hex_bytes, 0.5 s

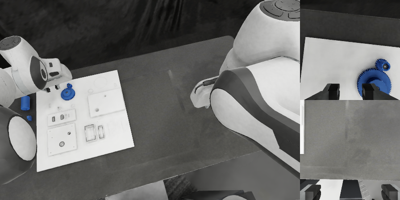R 199 474 228, 2 100 -3, 96 -1 29, 77. L -425 725 403, 0 100 0, 93 0 37, 27. Camera 790, -1 90 43, 100 1 0

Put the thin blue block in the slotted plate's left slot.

8008008008008008000126BC57F7FC7FC80B894A42
